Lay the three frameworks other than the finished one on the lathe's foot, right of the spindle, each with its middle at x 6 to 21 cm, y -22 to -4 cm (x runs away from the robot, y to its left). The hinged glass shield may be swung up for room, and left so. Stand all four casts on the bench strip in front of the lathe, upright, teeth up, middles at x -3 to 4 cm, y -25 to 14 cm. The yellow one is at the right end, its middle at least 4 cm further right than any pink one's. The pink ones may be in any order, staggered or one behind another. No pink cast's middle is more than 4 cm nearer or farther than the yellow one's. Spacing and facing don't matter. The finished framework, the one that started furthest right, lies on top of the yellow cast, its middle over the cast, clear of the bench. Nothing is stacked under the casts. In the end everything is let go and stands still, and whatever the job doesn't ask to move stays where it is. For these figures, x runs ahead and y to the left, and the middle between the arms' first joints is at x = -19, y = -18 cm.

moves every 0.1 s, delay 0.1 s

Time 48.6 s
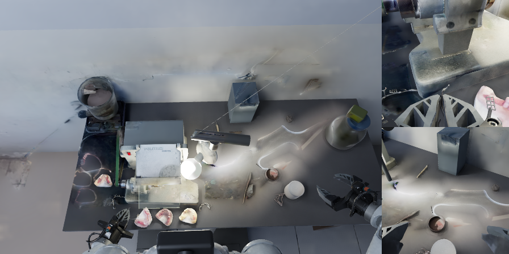C564 R622738314458560568586501552079e605717208 L438796298530551581593501464002e443726179

L562498502506498496500
L560499503505498496500
L557499505505499496500
L547500511503499497500
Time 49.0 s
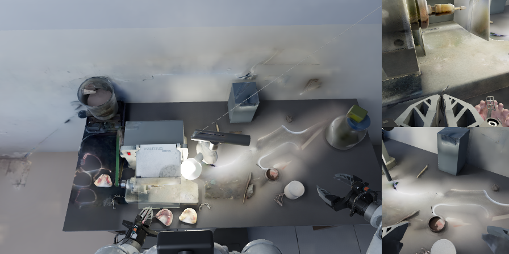C564 R622738314458560568586501552079e605717208 L462796301529542586594502467002e456725179

L538500517502499498500
L527498526
L521500530
L514498530
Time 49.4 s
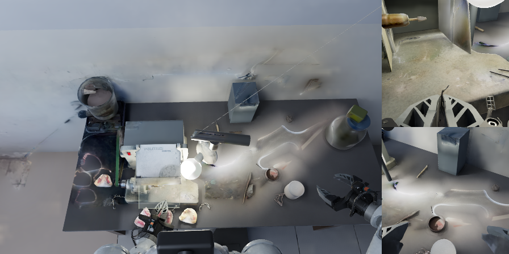C564 R622738314458560568586501552079e605717208 L475796308529540587595500468002e462730183

L511498526e497521514
L507499519e493516510
L507500513
L504501506
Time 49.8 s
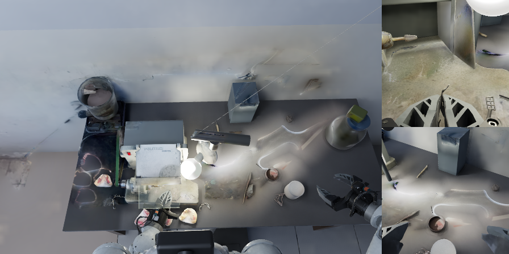C564 R622738314458560568586501552079e605717208 L479795318529539587595500468002e463737188

L502501502
hold
hold
L501504499
L501507499
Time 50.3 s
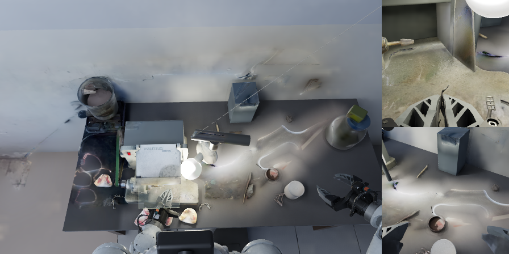C564 R622738314458560568586501552079e605717208 L479796319529539587595500468002e462738189

L500506500
L500504500
L499502500500500500514
L499501500500500500513
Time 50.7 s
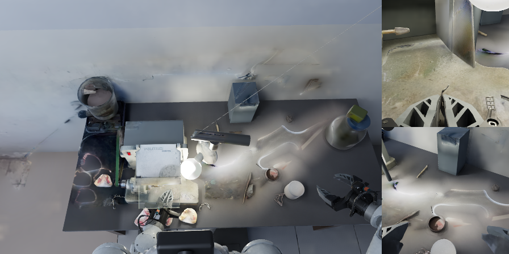C564 R622738314458560568586501552079e605717208 L480797319529539587595500468003e462739189

L499501500500500500509e494501500
Le494501500
hold
hold
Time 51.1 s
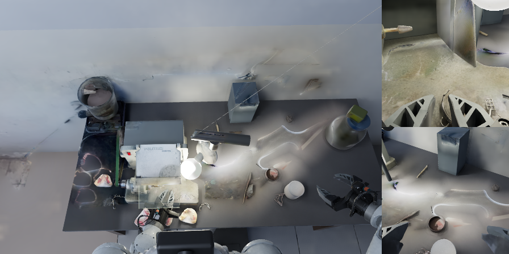C564 R622738314458560568586501552079e605717208 L479798319529539587595500468014e461739189

hold
L499495495
L497491491
L492493477
L487497464
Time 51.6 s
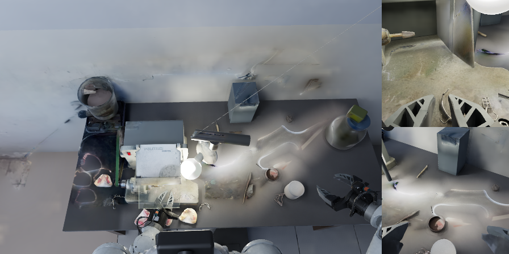C564 R622738314458560568586501552079e605717208 L479795316529539588595500468014e461736186

L479503461498498500500
L474503466497496501500
L462502477497492501500
L452502486496489501500
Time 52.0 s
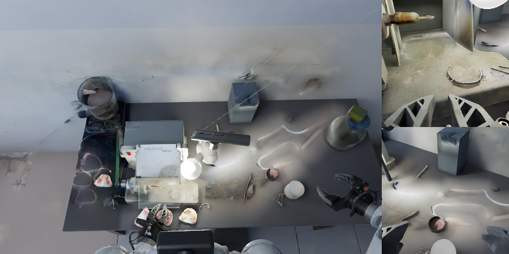C564 R622738314458560568586501552079e605717208 L470795302526540588596499472014e459725179

L445501494495487502500
L442500497494485501500
L441500498494485501500
L441500498495485502500
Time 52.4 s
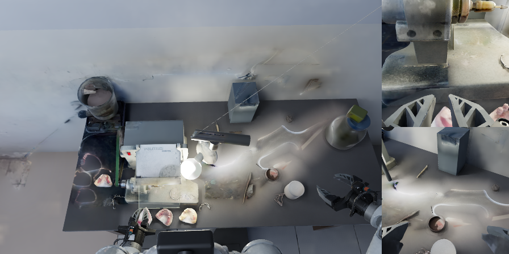C564 R622738314458560568586501552079e605717208 L449796299509547588600497491014e460721178

L441499499495485502500
L443500499495485501500
L452500498496487502500
L462500497497489502500
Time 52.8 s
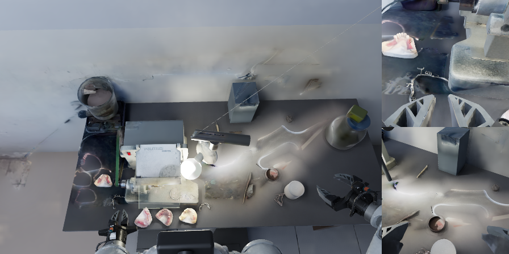C564 R622738314458560568586501552079e605717208 L426798297490555583599498513014e461724179

L478502495498492501518
L490505492499494500518
L497504494499497500509e497496497
L500502497e494496497
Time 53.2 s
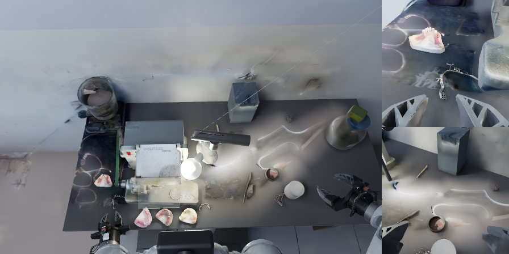C564 R622738314458560568586501552079e605717208 L418799295481557580597500523031e463725180

hold
hold
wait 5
L498503505500499500500
L497505511500498500500
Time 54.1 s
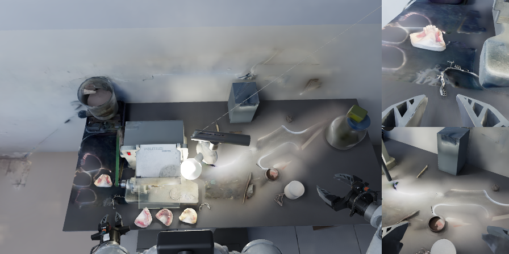C564 R622738314458560568586501552079e605717208 L418799295480557580597500524031e462725180

L496510520500496500500
L494513526500495500500
L495514526501496499500e493528517
L495514524501496500500e492524517
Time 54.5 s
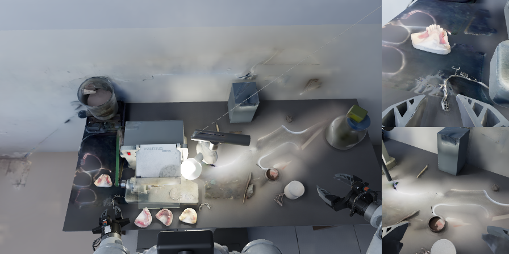C564 R622738314458560568586501552079e605717208 L416803302476557578596500529031e461733185

L498516515
L500516509
L499513503
L500508501
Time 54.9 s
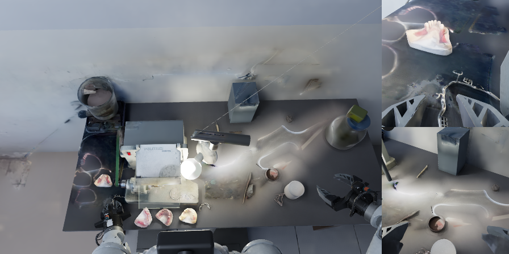C564 R622738314458560568586501552079e605717208 L414809308474557578595500532031e459740189

L500504500500500500469
L500502500500500500469
L500502500500500500484
hold
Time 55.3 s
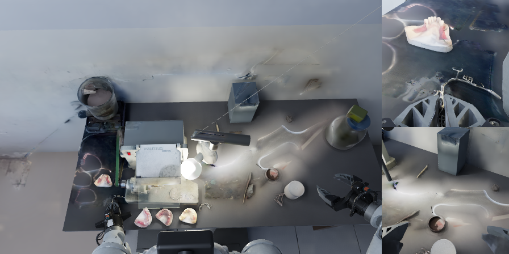C564 R622738314458560568586501552079e605717208 L414811308474557578595500532004e459740190

hold
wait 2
L496491496
L493480493
L488469488
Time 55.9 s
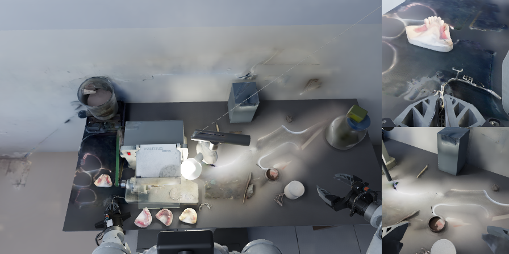C564 R622738314458560568586501552079e605717208 L414809307474558577595500532004e459739188

L487464483501501500498
L507473485503508500498
L527482489505514501498
L547493493505519500498
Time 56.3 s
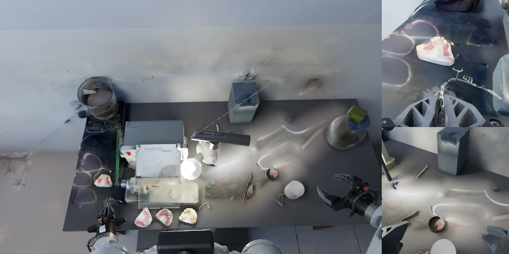C564 R622738314458560568586501552079e605717208 L415798302480555581597499524004e458730182

L557497496506522500498
L561500496507522499498
L560501495507522499498
L556501499506520499498
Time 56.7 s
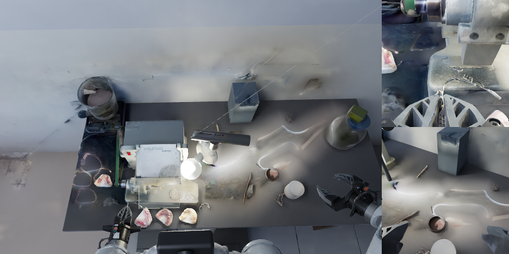C564 R622738314458560568586501552079e605717208 L438796301507546589600499493004e453724178

L551500504506518500498
L541498515505513500498
L531498523503508499498
L520496527503504499498e504523514
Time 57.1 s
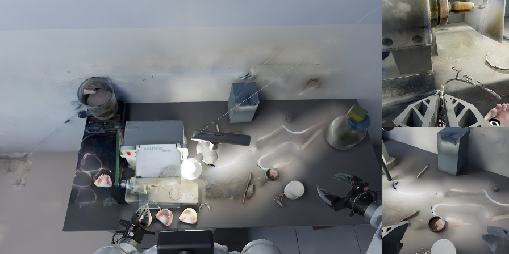C564 R622738314458560568586501552079e605717208 L456797304527541587596500471004e448727180

L512496526e506521514
L507497521
L505497515
L502497508
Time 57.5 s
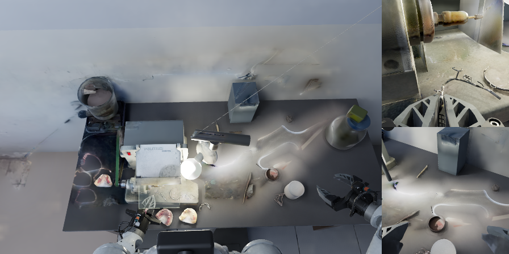C564 R622738314458560568586501552079e605717208 L461797313529539587595500468004e449735184

L501497504
L500498502
L500498501
L500498501
L500498501
L500498501
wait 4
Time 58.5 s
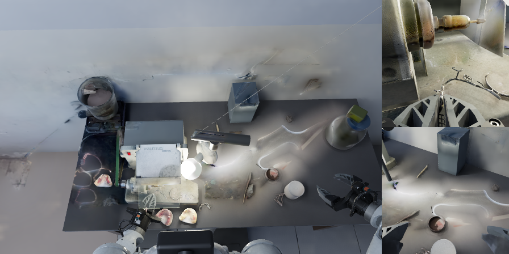C564 R622738314458560568586501552079e605717208 L461796314529539588595500468004e449736185

hold
L500503502
L500507503
L500507502
L500505501
L500503500499500500514
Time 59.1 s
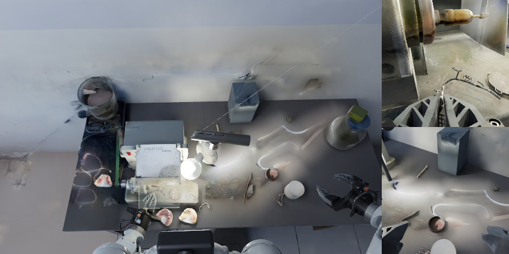C564 R622738314458560568586501552079e605717208 L461798315529538588595500469004e449737186

L500502500499500500513
L500501500500500500509
hold
hold
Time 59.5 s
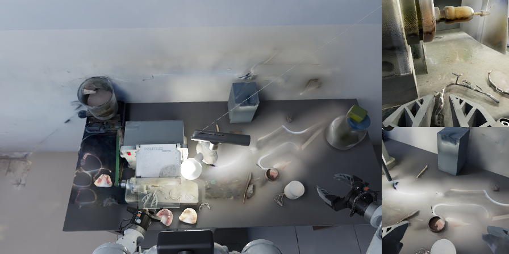C564 R622738314458560568586501552079e605717208 L461798315529539588595500469015e449737186

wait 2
L499495496
L498490492
L493491479
L489495468
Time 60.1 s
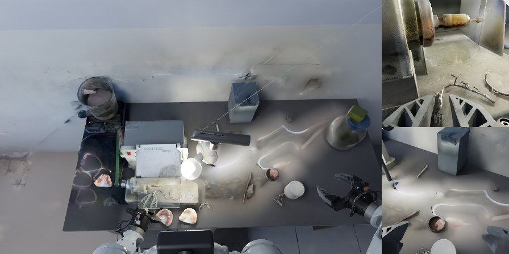C564 R622738314458560568586501552079e605717208 L461796312529538588595500469015e449734184

L478501462498503502500
L470502461497507503500
L457503470495511505500
L450505478494514506500
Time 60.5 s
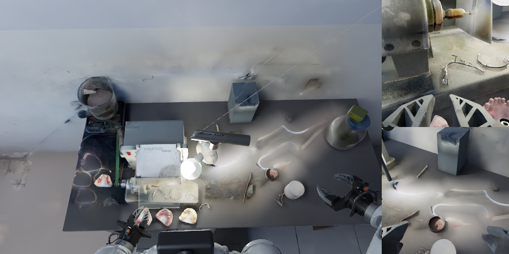C564 R622738314458560568586501552079e605717208 L452795298535541585592500462015e442725179

L446503497494515507511
L447503512494516507511
L449500527495516507519e445518536
L450501534495516507514e446518545
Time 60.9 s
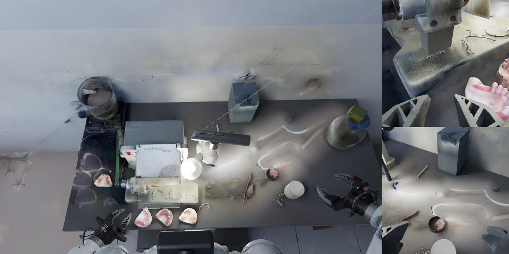C564 R622738314458560568586501552079e605717208 L433797297550552570581501442029e421724186

L451499540496516507520
L450499542496516507515
L451499543495515506521
L452500543495515506515
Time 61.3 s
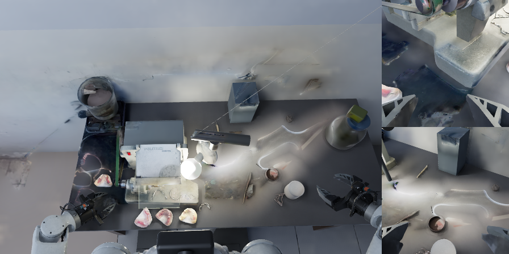C564 R622738314458560568586501552079e605717208 L413797312560561552564502424055e399728207

L459500536496513505516
L465500530496511505510
L476501521497508503509
L482499518498505502505
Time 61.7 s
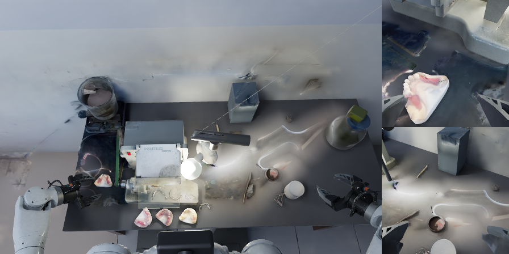C564 R622738314458560568586501552079e605717208 L398798324564568536549501413076e387726231

L491500509
L496498505
hold
hold
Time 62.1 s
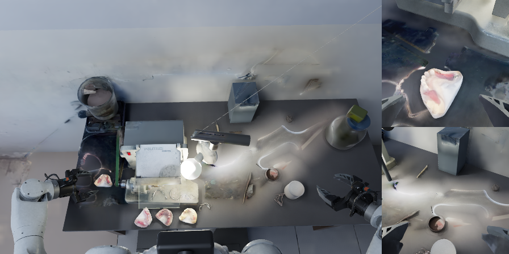C564 R622738314458560568586501552079e605717208 L395798328564569533546500411078e386727239

hold
L505504502
L511509505
L520515509
L525520511
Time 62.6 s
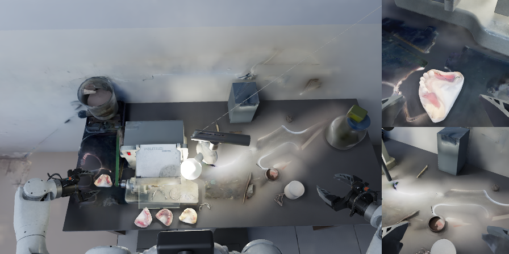C564 R622738314458560568586501552079e605717208 L397800329564570533546500411078e387728240

L520521508
L512520505e505508508
L504515503e502503506
L502511501
